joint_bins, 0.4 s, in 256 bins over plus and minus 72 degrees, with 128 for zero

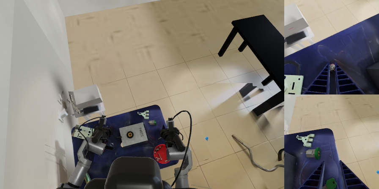R joints 1 -9 2 -119 -13 57 -94, 438 -212 124, 79 13 -60, 15 -99 -2, 34. L joints -8 21 -15 -103 8 56 74, 443 198 47, 66 -10 -74, -14 -99 0, 13. Camera 73 -40 1272, 46 0 -89, 1 -100 1

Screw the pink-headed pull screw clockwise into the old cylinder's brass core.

128 128 128 128 128 128 128 83 128 130 129 120 130 136 128 0
